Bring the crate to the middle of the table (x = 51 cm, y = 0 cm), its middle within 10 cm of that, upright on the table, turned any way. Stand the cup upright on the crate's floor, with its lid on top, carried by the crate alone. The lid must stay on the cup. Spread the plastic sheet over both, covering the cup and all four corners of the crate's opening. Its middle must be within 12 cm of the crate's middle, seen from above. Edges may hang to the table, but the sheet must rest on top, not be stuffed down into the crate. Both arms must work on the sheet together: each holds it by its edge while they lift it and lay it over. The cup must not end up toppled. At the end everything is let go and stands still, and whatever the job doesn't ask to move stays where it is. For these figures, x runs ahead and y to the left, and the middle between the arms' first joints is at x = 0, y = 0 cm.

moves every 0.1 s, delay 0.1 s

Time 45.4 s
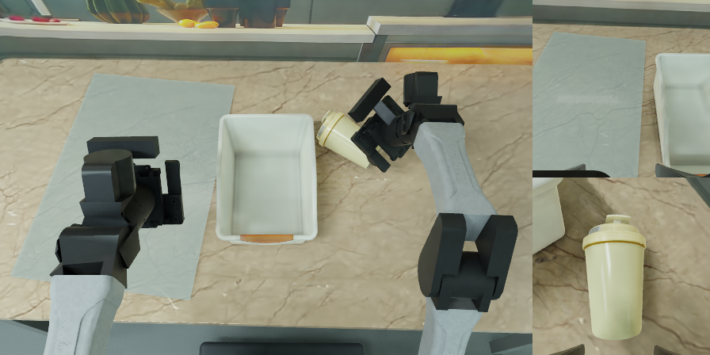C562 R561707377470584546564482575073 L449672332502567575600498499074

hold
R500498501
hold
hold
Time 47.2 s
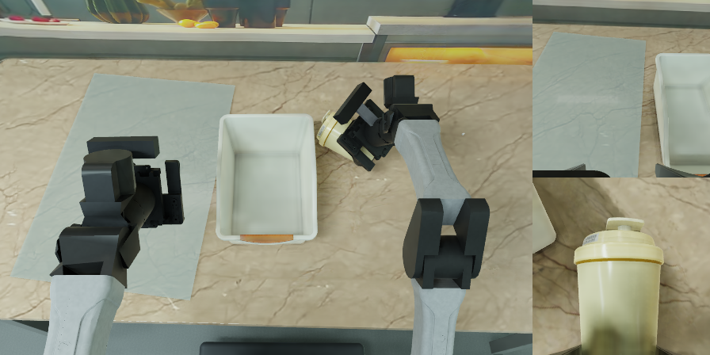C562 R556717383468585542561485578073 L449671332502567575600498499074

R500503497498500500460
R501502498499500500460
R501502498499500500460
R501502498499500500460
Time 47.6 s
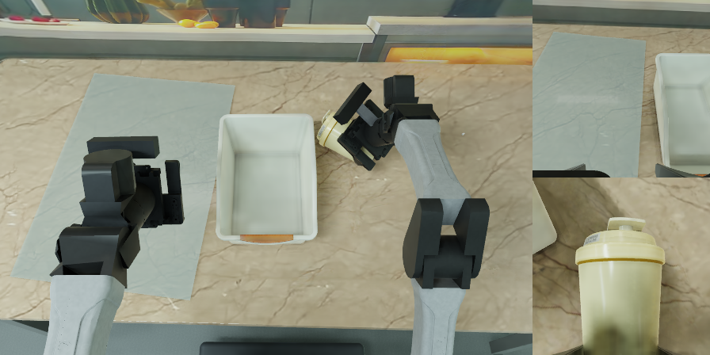C562 R555717383467585541561485578069 L449671332502567575600498499074

R501502498
R501502498
R501502498
R501502498
R501502498
R501502498
R500502498
R500502498
R500502498
R500502498
R500502498
R500502498
R500502498
R500502498
R500502498
R500502498
R500502498
R500502498
R500502498
R500502498
R500502498
R500502498
R506491491501498501490
R513480484503495502490
R527480468506489500490
R542480457509485497490
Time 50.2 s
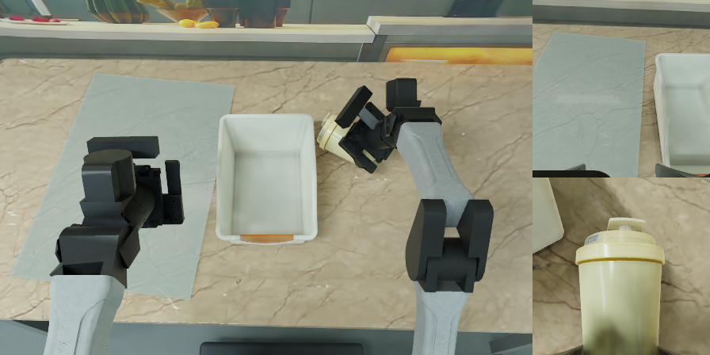C562 R557718379464584540556486581069 L449671332502567575600498499074

R547483459509485488507
R545486471508487481500
R531490490504491474500
R522493498499496469500
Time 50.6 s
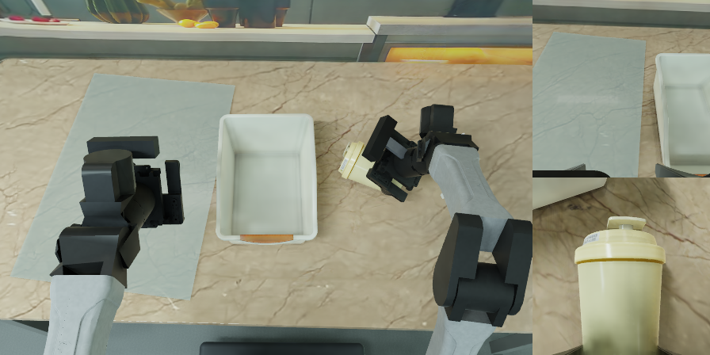C562 R569718364466587537544481587070 L449671332502567575600498499074

R518494500494502465500
R518495499490506463500
R518496498489509464500
R517496496488512466500
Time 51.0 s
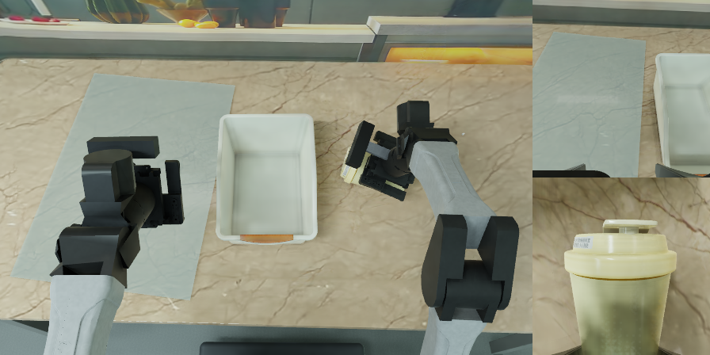C562 R569717365490595531536475590070 L449671332502567575600498499074

R516497495490512469500
R516497495491512473500
R516497495493511478500
R515498496494510482500
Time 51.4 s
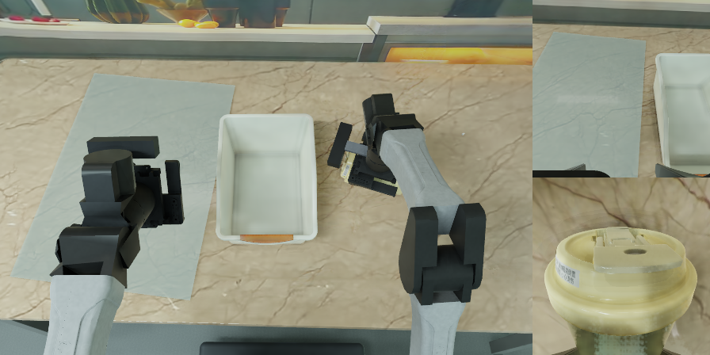C562 R570716365519596519534475590070 L449671332502567575600498499074

R513499496497508487500
R512499497498506491500
R512499497499505494500
R511500498499505495500
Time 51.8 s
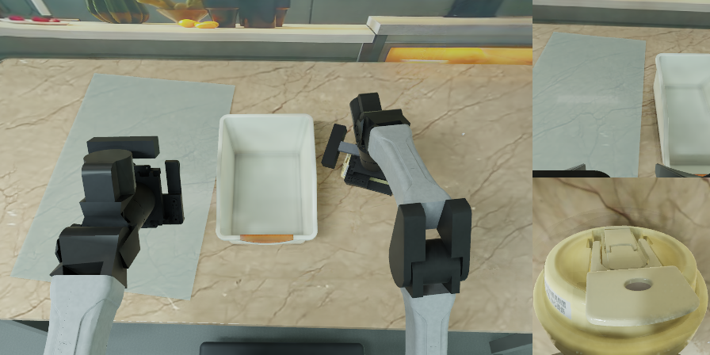C562 R570716364527595516535475590070 L449671332502567575600498499074

R510500499500504496490
R509500499500504496490
R509500499500504496490
R509500500500504496490
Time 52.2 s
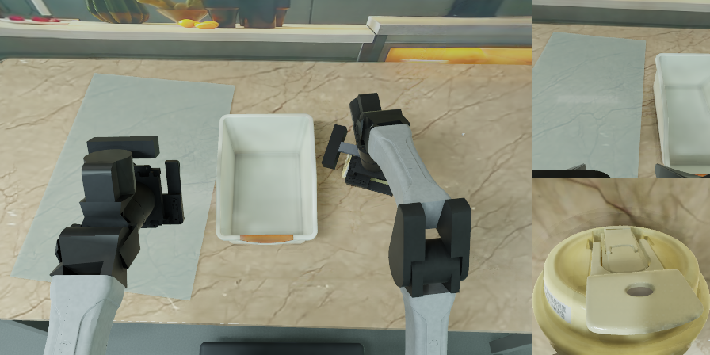C562 R571716364528595515535475590069 L449671332502567575600498499074

R508500500500504497490
R507500500501503498490
R506500501
R505500501
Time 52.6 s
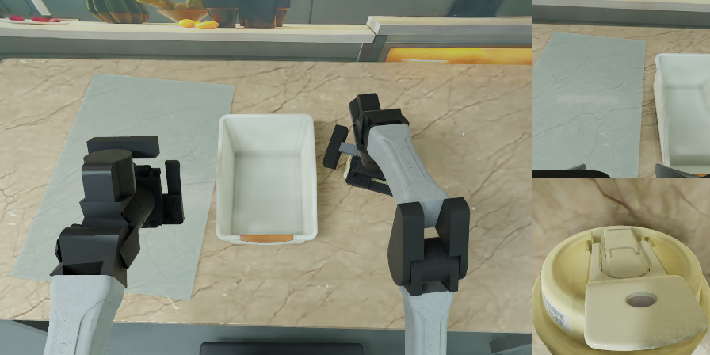C562 R571716364530594514536475590069 L449671332502567575600498499074

R505500501
R504500501
R504500502
R504500502
R502500502
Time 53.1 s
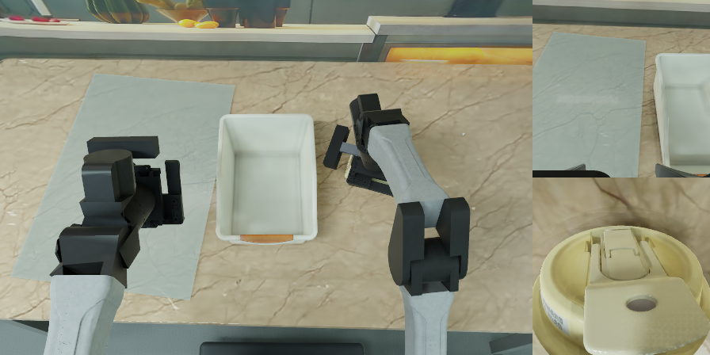C562 R572716363531594514537474589068 L449671332502567575600498499074

R499500502
R496500503
R496500503
R496500503
R494488503504498507490
R493475503507498512490
R487463504515501520490
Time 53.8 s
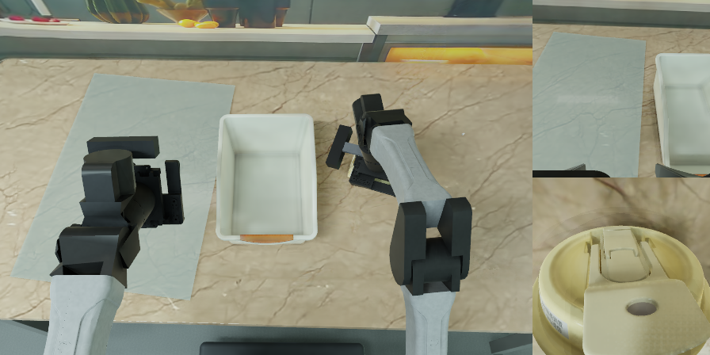C562 R574716363531594514538474589068 L449671332502567575600498499074

R480451507522505526490
R470444511529509529490
R462437520535513529490
R458436525538515528490
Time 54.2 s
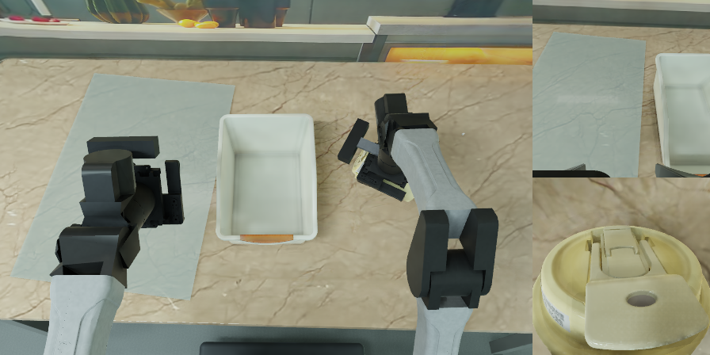C562 R573711359513596523555473579068 L449671332502567575600498499074

R458437527538516528490
R459439526538517528490
R460438526539518528490
R460435526539518528490
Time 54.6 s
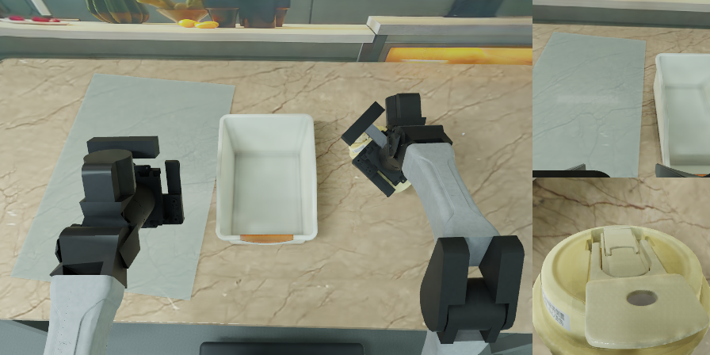C562 R566704360502589546576469557068 L449671332502567575600498499074

R461430528541518528490
R461426529542518528490
R459424529543518528490
R458423528542517527490
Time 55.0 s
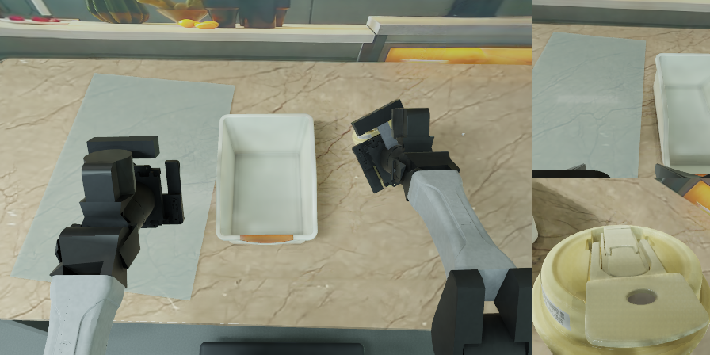C562 R560698361499574567592475529068 L449671332502567575600498499074

R461422526541516526490
R467423524538515523490
R472424522536513520490
R476428519532510517490
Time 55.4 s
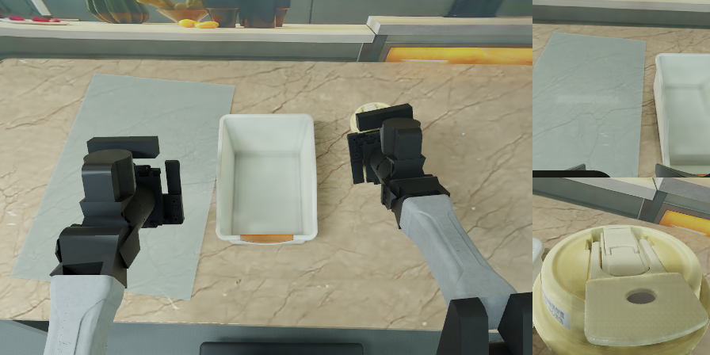C562 R553693363500559581599487510068 L449671332502567575600498499074

R479432516529508514490
R483437513524504510490
R485441511520501507490
R486444509518499505490
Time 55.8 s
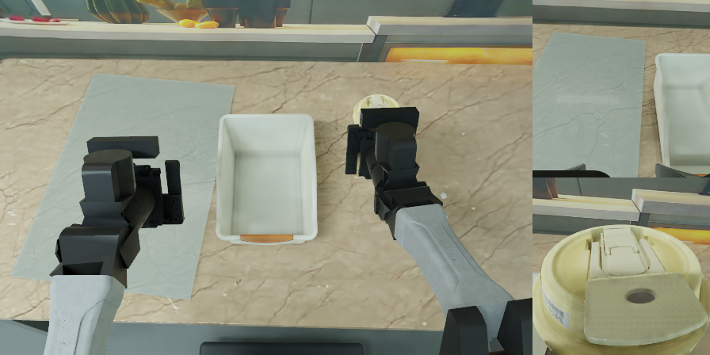C562 R551689366504548588600496497068 L449671332502566575600498499074

R486446508517498503490
R486447507516498503490
R486448506516497502490
R487452506515497502490
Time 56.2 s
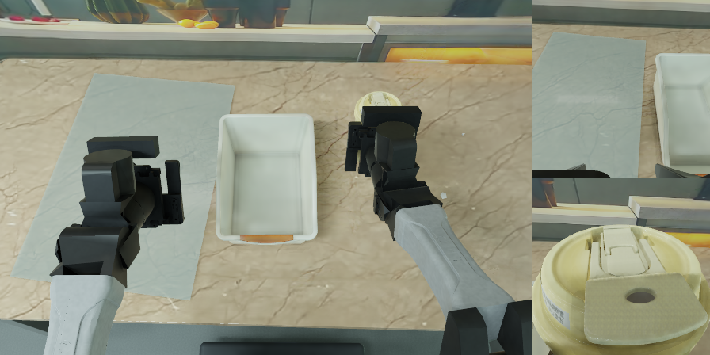C562 R550687367505545589600497496068 L449671332502566575600498499074

R492462506512498502490
R497478505507499501490
R499492504
hold
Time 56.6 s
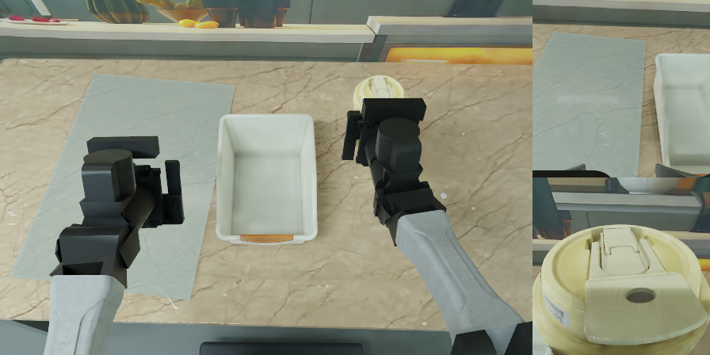C562 R548675368502533594600499498068 L449671332502566575600498499074

R500503500
R500505500
R500506500
R500505500
R500505500
R500506499
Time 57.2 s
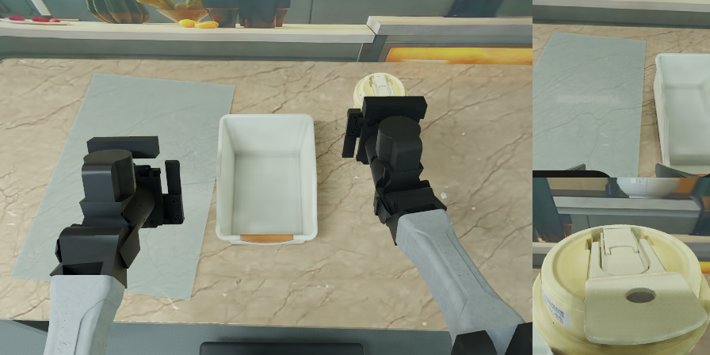C562 R548674369502532595600499498068 L449671332502566575600498499074

R500507499
R500507499
R500506499
R500506500
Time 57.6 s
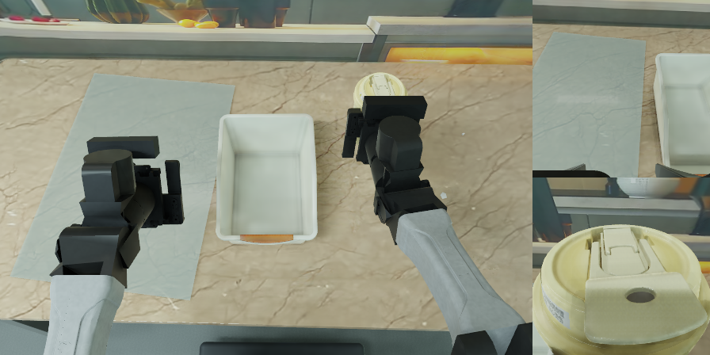C562 R548674368502533594600499498068 L449671332502566575600498499074

R500505500
R500503500
hold
hold
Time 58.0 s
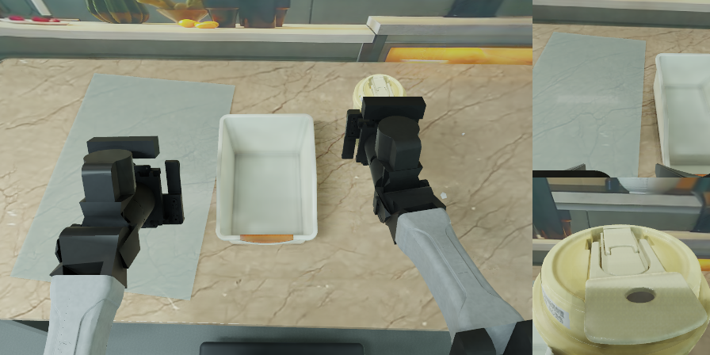C562 R548676368502534594600499498068 L449671332502566575600498499074

hold
R485500501
R469501502
R446502504
R433501506
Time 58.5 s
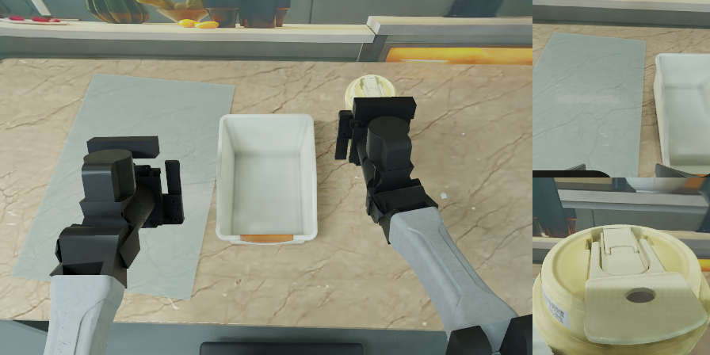C562 R539677369500535594600498501068 L449671332502566575600498499074

R430500506500502502490
R435499506500505502490
R446499506501507502490
R454499505501508502490
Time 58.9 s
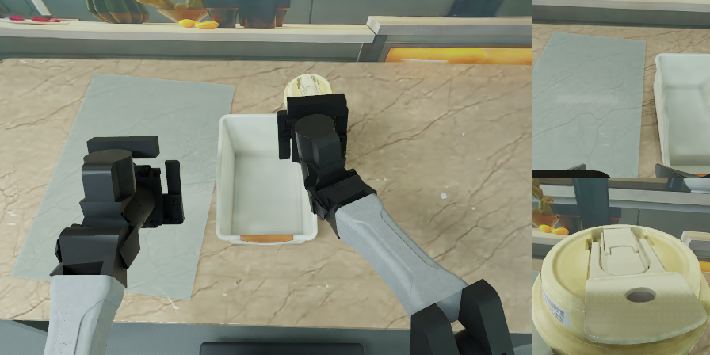C562 R515677371495535594600498506068 L449671332502566575600498499074

R464502504500507501490
R470503504500507501490
R480515503500506501490
R487526502500506500490
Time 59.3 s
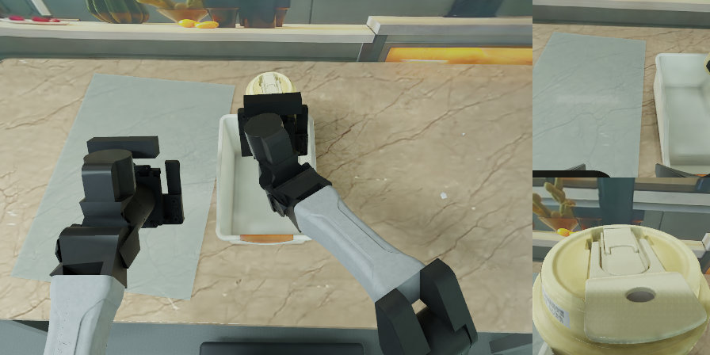C562 R500678373497534594600498504068 L449671332502566575600498499074

R496540502500505500490
R500547503501505501490
R503557503501504501490
R502561505502504502490
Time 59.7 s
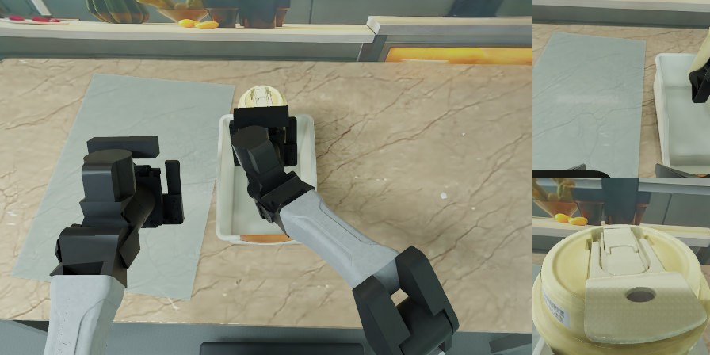C562 R497690373499536593600497502068 L449671332502566575600498499074

R501556506503503503490
R501548506504503503490
R501532506505503504490
R500520506506503505490
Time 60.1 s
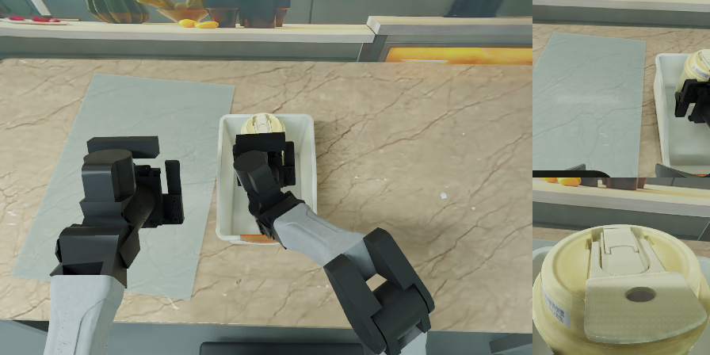C562 R497713373501539592600495502068 L449671332502566575600498499074

R501513505506503505490
R501513504505502504490
R503516502504502503490
R504519500502502502490
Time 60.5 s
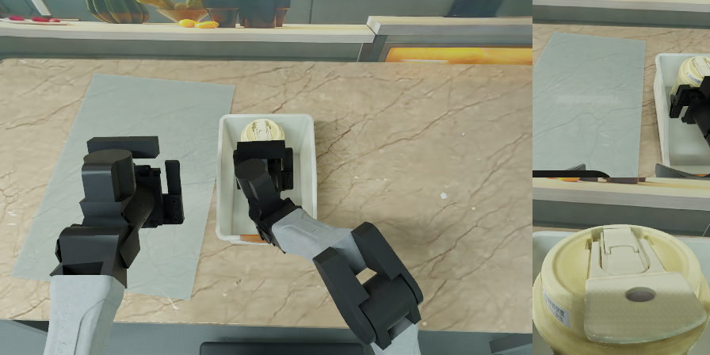C562 R496716375500536593600497501068 L449671332502566575600498499074

R504515499502502501490
R504509499
R504503499502502502514
R505503499501502501506
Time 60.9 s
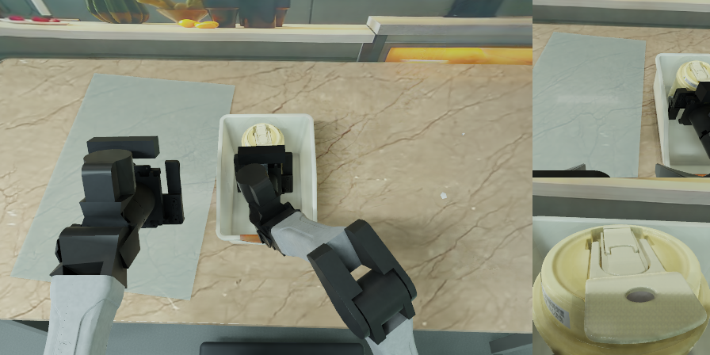C562 R496719375499535594600498501069 L449671332502566575600498499074

R505504498501502501505
R505506497
R504509496
R503508496497501499500
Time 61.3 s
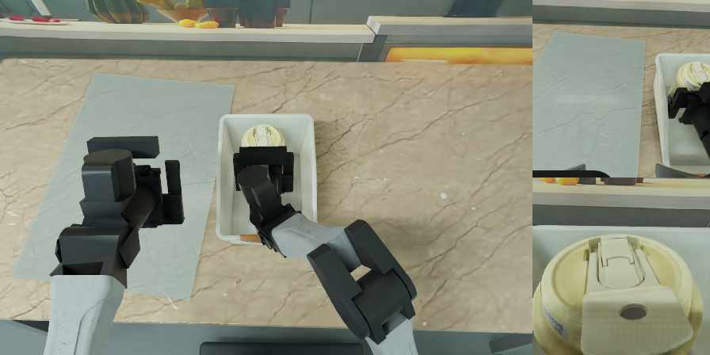C562 R497719375500532595600500500074 L449671332502566575600498499074

R502506497497501499500
R503506497497501498500
R503506497498501498500
R503506498498500498500
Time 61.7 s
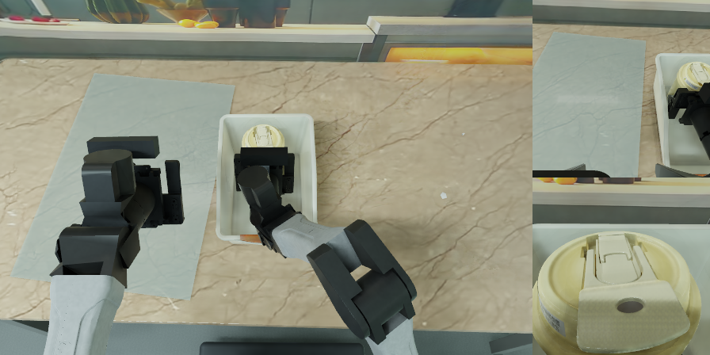C562 R497719375500532595600500499074 L449671332502566575600498499074

R502505498
R502505498
R501504498
R500503499
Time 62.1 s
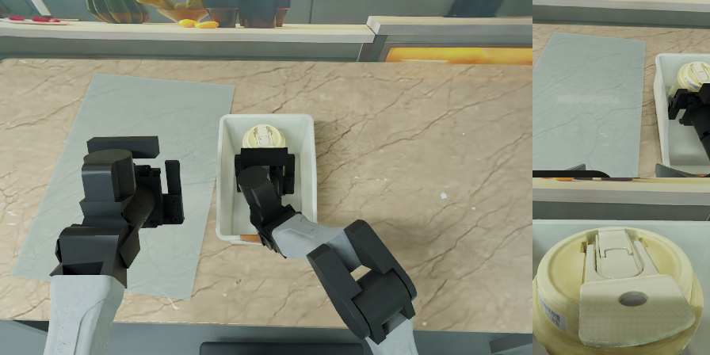C562 R497720374501534594600499499074 L449671332502566575600498499074

hold
hold
hold
R498497496 L484505500499501500500
R498495491500498500500 L469510500498501501500
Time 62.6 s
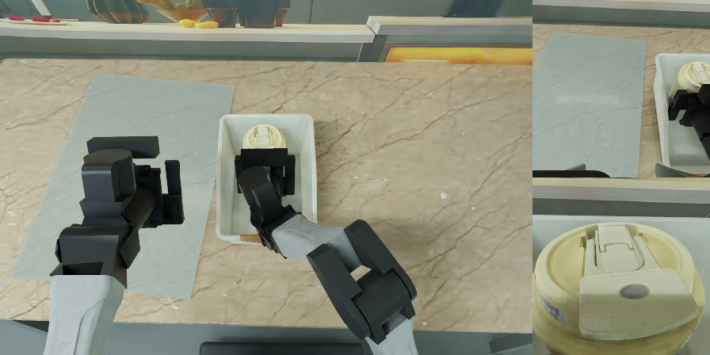C562 R497720374501534594600499499074 L449671332502566575600498499074

R498491486 L446518500495503501491
R497483484501498500500 L435526500493506502491
R495465476502498501500 L430532501492509501493
R496454468503499502500 L432530502493512501500
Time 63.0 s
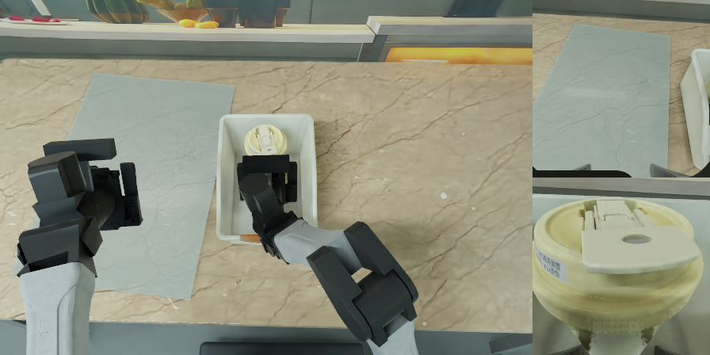C562 R499723368501538593600496500074 L425678332497571570600499505064

R497438461503501503500 L433523504495514501492
R497426460502502504500 L433519505496515502500
R497418458500503505500 L432520504496514502491
R500419454496503504500 L432522502495514501500
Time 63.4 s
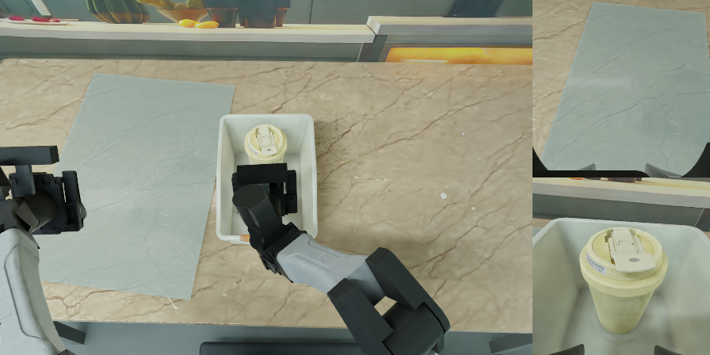C562 R497708357500538593600496502074 L403685333500576565600500501053

R489436447490504502494 L432525500494513501491
R476450443485505501494 L432525500494512500500
R458479443481506501489 L441532500494511500493
R451505442478508500492 L449538501494510499500
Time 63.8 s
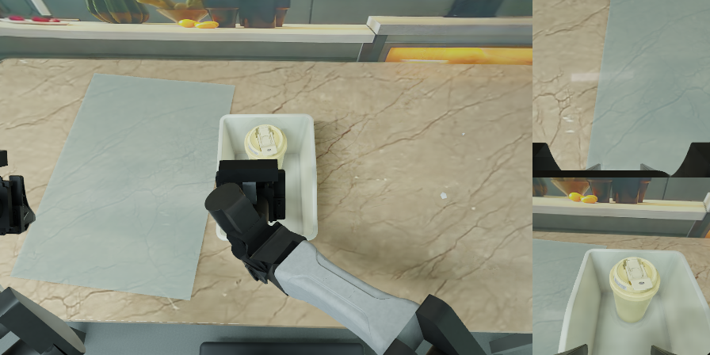C562 R486685341498545589600501501062 L374694334502579561600502493043

R450529446475510498487 L471545501495508498500
R452542448474512496493 L485547503496507498500
R460545453476512497490 L498538504498505498500
R464539459480512499500 L499531505500503499500
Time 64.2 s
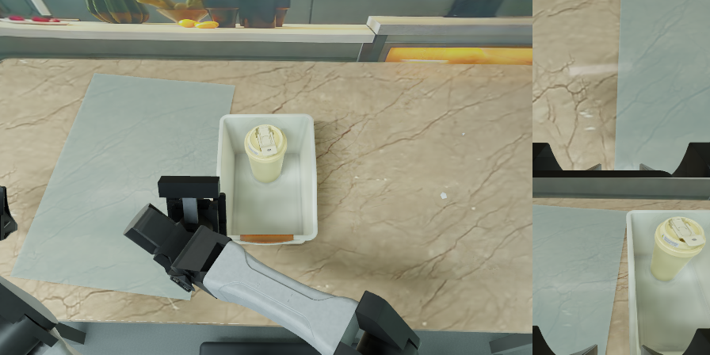C562 R467693329503562579600499496046 L365705334506582557599501489040

R479537473486509501495 L500523504
R488537484490507502500 L501517504
R497531492494505503500 L501513504
R496523498497503504500 L502512503
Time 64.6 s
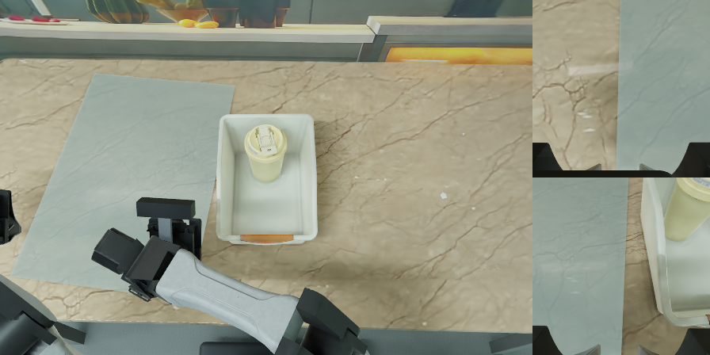C562 R459707320512572569599494489040 L364708335505582557599502488040

R494514501498502505500 L503512502
R490505503499501506500 L504513502500502498500
R489501504500501507500 L504512501
R490499504500501506500 L503509500
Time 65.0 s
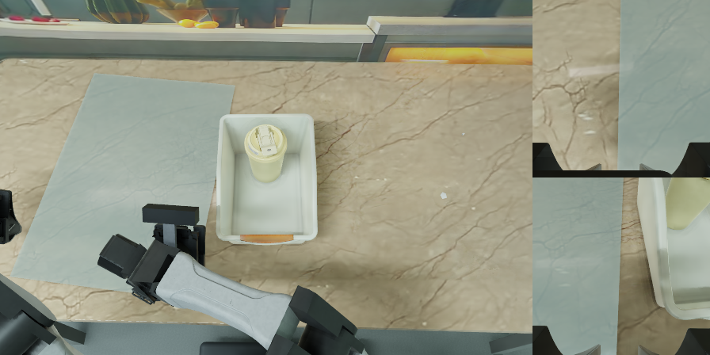C562 R460711319513573567599493488040 L365710335506582557599501488040

R491499504500501506500 L501503501
R492499503500501506500 L500499502
R493499503500501505500 L500498501
R495499502500501503500 L500498501
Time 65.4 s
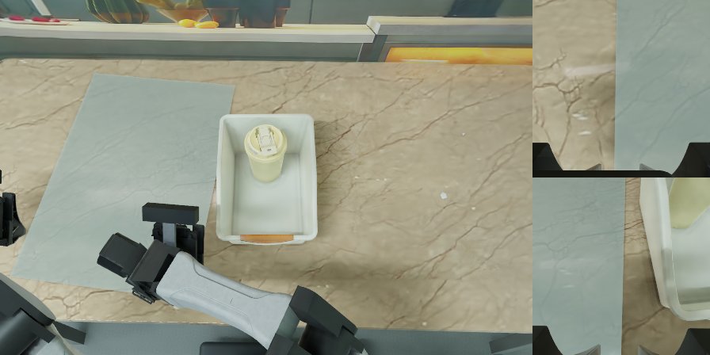C562 R459711320511573567599496488040 L365712335508582557599500487040

R498499501
hold
hold
R499498501
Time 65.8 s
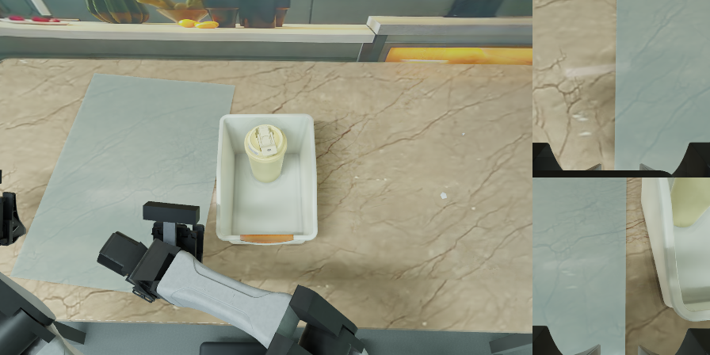C562 R458711320510573567599498487040 L365712335508582557599500486040

R499498501
hold
hold
hold
hold
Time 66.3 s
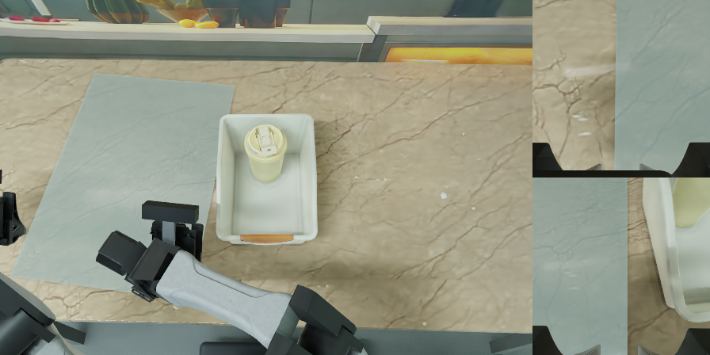C562 R458710321510573567599499487040 L365712335508582557599500486040

hold
hold
hold
hold
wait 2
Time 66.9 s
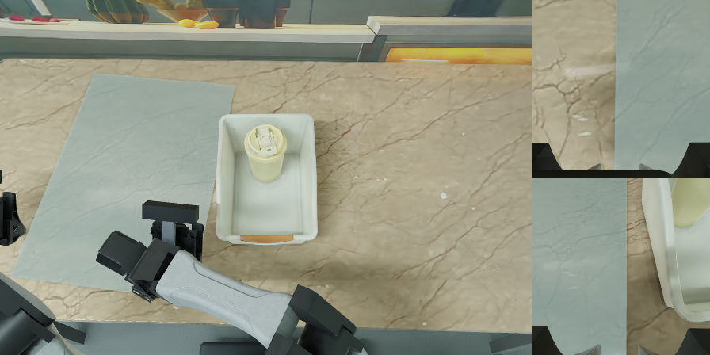C562 R458710320510573567599498487040 L365712335508582557599500486040

R500510501 L502508501
R501520503 L503518503
R501527504 L504526504
R502531503500501500500 L503527504
R500524502 L499520504
R498518501 L496518504
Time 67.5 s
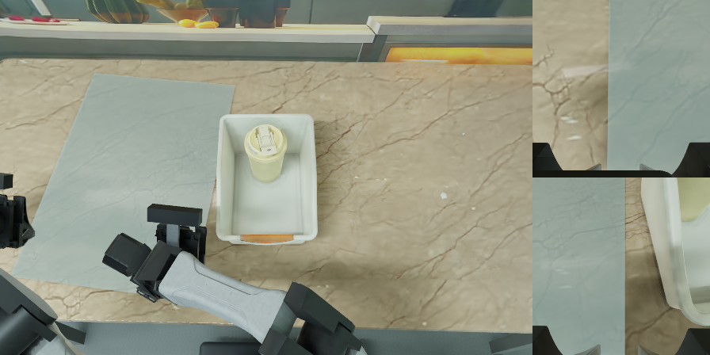C562 R459717321512574567599497486040 L367717336509582557599500485040

R497514501 L496519502
R498511500 L498519501
R499513500 L500521499
R500514500 L500520499
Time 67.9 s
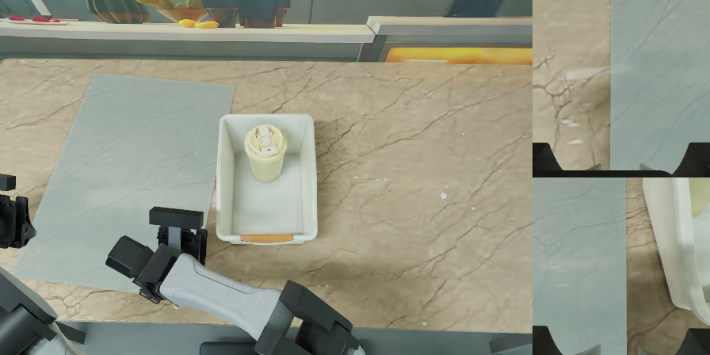C562 R458720322511573567599498486040 L367720337507581558599502485040

R500516499 L500520499
R501517499 L500521499
R501517499 L500521498
R501515499 L500520498
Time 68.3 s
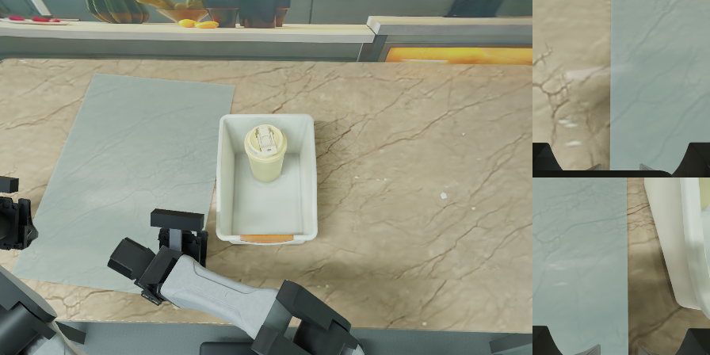C562 R458723322511573567599498486040 L366723337507581558599502485040

R501511499 L500517498
R501510499 L500514499
R502510498 L500512498
R502510498 L501512498
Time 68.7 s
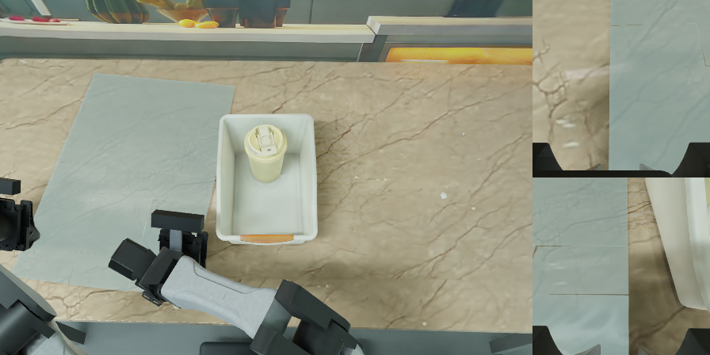C562 R458723322510573567599499486040 L366724337507581558599502485040

R502510498 L501512497498499498500
R503509498 L501512497498499498500
R503510497499500499460 L501511497498499498460
R503509497499500499460 L501508498498499499460
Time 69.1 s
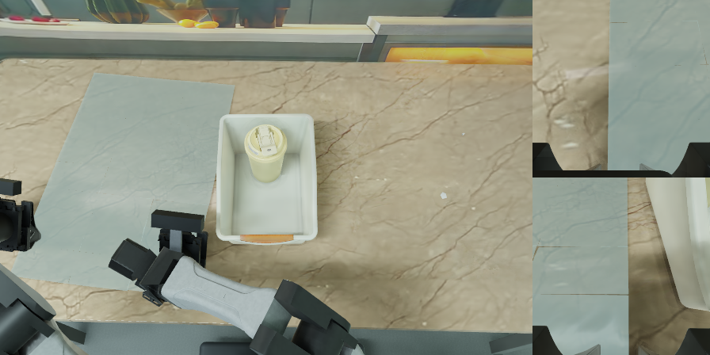C562 R457723322509572568599501486033 L366725337508581558599501485034

R507510495498499496474 L500506497498500500473
R501510495497499499493 L508507495497501496492
R500509494497498500493 L509507494497501496493
R500509494497498500493 L509506494497501496493
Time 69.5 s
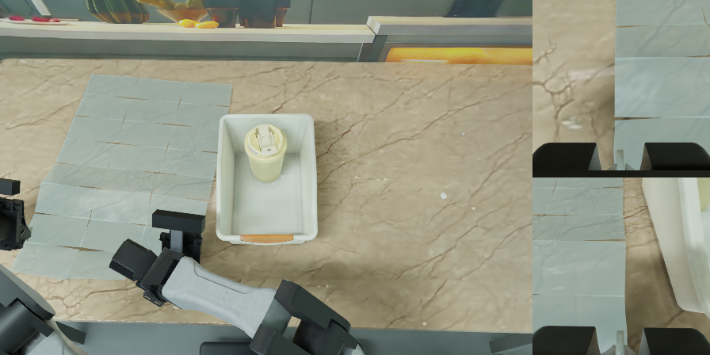C562 R458723323511571569599499485007 L364725338505581559599504486007

R500509494497498499493 L508506495497500496493
R500509494497499499493 L508506495497500496493
R500509494497499499493 L507505496498500497493
R500509494497498499493 L507505496498501497493
